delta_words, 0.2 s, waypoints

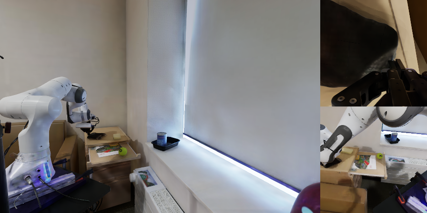R -698 492 1538, -3 93 37, -100 0 -7, 9. Camera 524, 0 13 99, 100 -2 0

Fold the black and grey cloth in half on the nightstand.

R right 3 up 26 near 1 tipaway 5 cw 1 tipleft 4 close 9
